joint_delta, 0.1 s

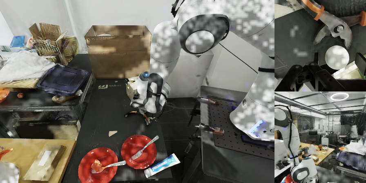R joints 17 63 -21 -118 17 185 79, 522 -143 21, 11 -30 -95, 99 1 11, 67. Camera 342 545 725, 24 -74 -63, -95 -31 0

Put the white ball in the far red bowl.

R508501495500502495502460
